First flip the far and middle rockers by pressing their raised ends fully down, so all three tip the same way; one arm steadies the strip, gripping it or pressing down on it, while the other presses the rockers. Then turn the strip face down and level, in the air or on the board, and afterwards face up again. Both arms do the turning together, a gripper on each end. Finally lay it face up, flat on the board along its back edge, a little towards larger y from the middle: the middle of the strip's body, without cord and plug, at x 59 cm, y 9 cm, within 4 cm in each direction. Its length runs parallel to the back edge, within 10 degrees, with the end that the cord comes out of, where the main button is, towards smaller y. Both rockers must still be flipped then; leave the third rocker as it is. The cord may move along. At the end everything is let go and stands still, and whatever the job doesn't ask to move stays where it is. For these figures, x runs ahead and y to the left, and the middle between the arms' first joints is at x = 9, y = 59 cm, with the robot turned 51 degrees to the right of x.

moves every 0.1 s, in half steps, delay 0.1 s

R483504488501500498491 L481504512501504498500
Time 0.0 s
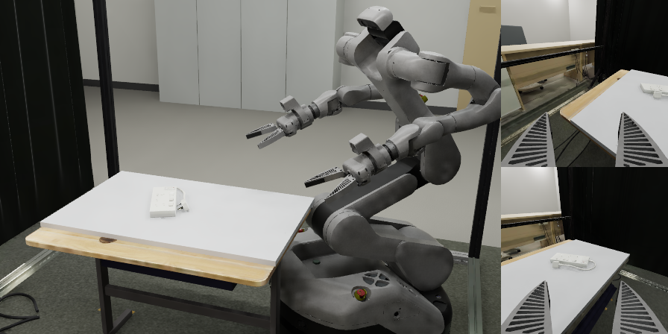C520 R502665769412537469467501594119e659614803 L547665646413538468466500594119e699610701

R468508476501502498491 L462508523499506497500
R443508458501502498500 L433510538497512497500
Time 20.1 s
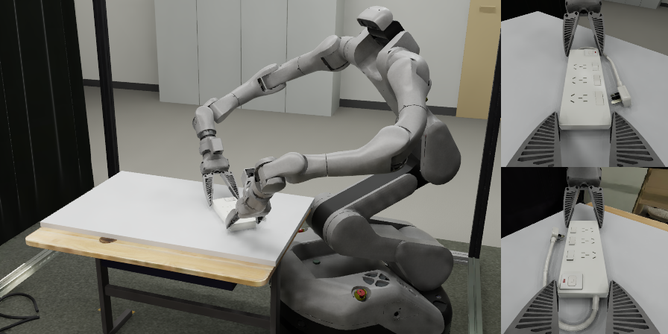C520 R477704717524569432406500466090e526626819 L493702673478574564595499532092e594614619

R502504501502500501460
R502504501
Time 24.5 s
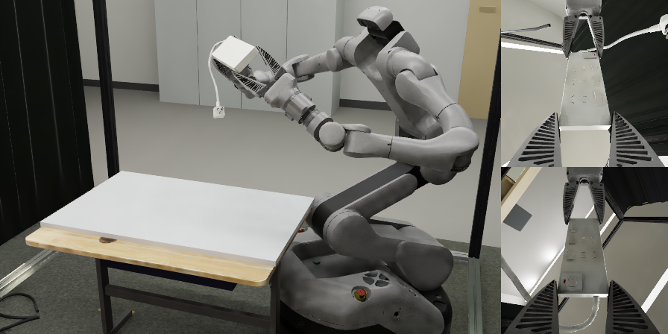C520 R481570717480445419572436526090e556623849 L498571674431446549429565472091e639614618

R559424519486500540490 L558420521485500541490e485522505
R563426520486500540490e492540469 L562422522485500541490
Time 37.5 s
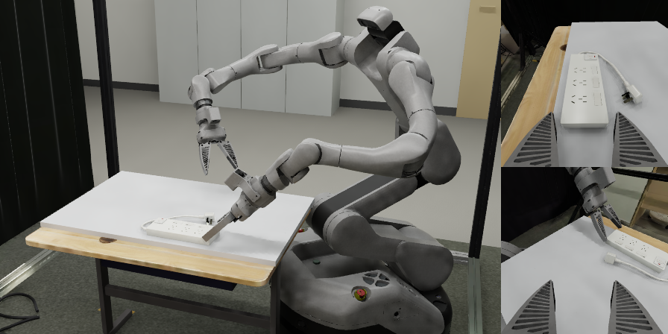C520 R475678724525572436407500463101e522609828 L471698653434571525535500594103e607618617

L550438480
L550440480
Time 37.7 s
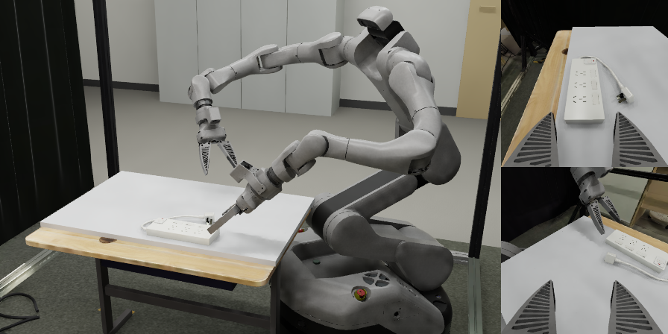C520 R475678724525572436407500463101e522609828 L474692652433570525535500594103e611615616

L537462486
L525482490
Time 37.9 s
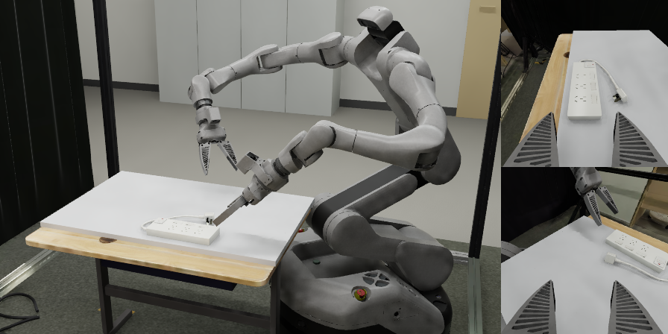C520 R475678724525572436407500463101e522609828 L479685650433570525535500594103e615611614

L515494495
L506500496
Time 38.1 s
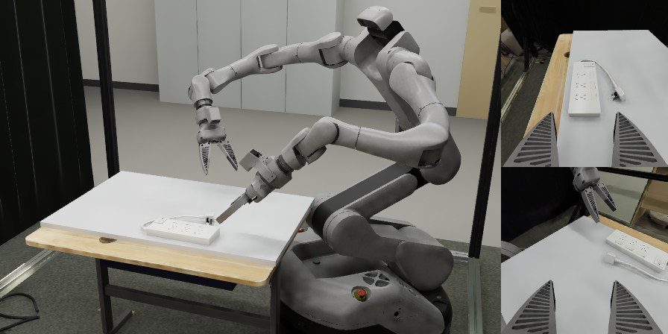C520 R475678724525572436407500463101e522609828 L481683649434571524535500594103e617609613

Le503508503
hold
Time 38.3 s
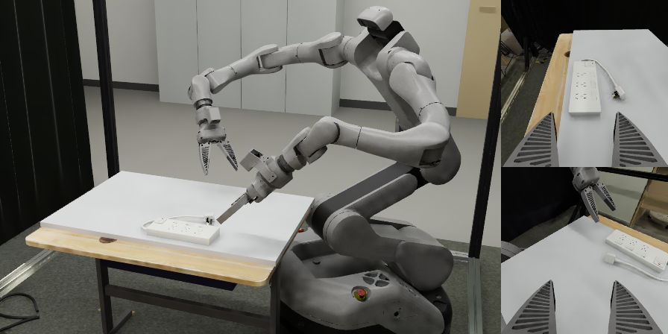C520 R475678724525572436407500463101e522609828 L482683649434571524535501594103e618609613

L503502503
hold
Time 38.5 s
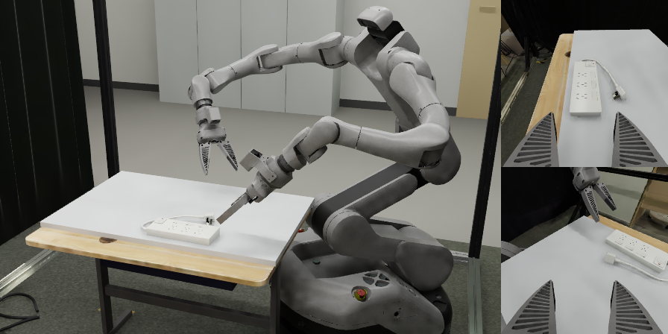C520 R475678724525572436407500463101e522609828 L481683649434571524535501594104e618610613

hold
hold
hold
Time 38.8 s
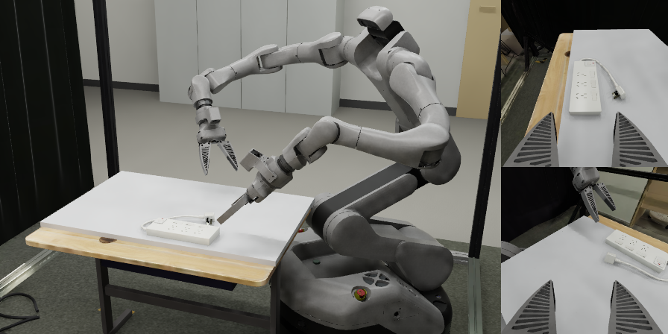C520 R475678724525572436407500463101e522609828 L482683649434571524535500594104e618610613

hold
hold
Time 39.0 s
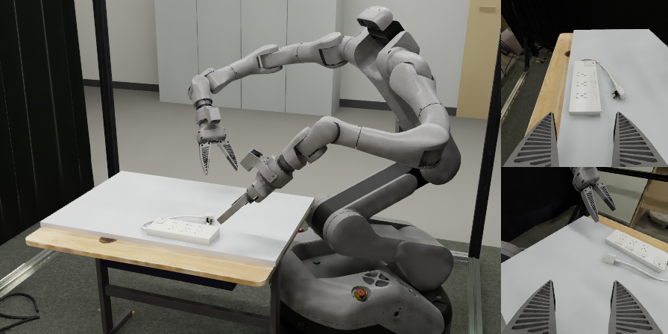C520 R475678724525572436407500463101e522609828 L482683649434571524535500594104e618610613

hold
hold
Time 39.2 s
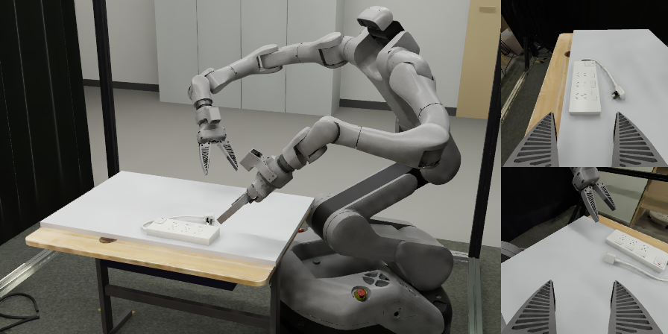C520 R475678724525572436407500463101e522609828 L482683649434571524535500594104e618610613

hold
hold
